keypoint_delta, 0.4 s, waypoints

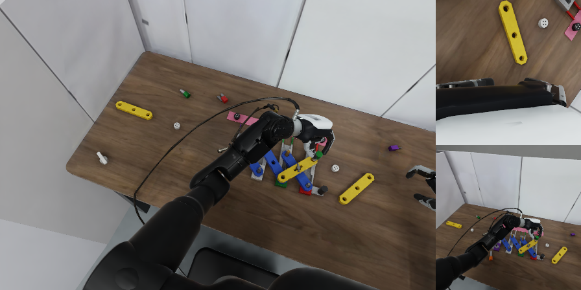R 536 672 206, -25 94 24, -26 -31 91, 43, tips -48 127 170, -44 186 167, -39 122 101, -55 121 97, -76 122 92. L 312 715 322, 26 80 -54, 91 -2 42, 18, tips 28 137 174, 26 173 173, 27 120 107, 46 120 106, 67 124 106. Camera 807, 0 90 44, 100 0 0

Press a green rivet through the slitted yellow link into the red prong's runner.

R500498500502502497500499505t500501500 L499502501484501494517500510t500500500i500500500
